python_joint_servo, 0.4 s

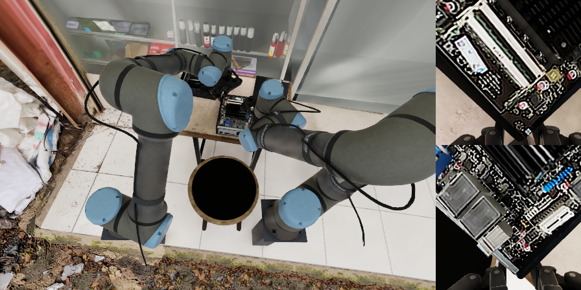R joints -56 -87 -140 -41 91 -3, 363 -216 52, 3 3 -100, 60 -80 0, 30. L joints -111 -125 -88 -57 88 121, 573 -68 51, -4 -3 -100, -61 79 0, 33. Camera -173 -46 968, 47 0 -89, 1 -100 1
right.servo_j([-0.976, -1.521, -2.448, -0.723, 1.592, -0.055])
right.gripper.move(0.030)
left.servo_j([-1.941, -2.177, -1.541, -0.995, 1.543, 2.113])
left.gripper.move(0.033)

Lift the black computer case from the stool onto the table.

right.servo_j([-0.973, -1.534, -2.452, -0.698, 1.588, -0.041])
right.gripper.move(0.012)
left.servo_j([-1.945, -2.191, -1.530, -0.994, 1.542, 2.124])
left.gripper.move(0.014)
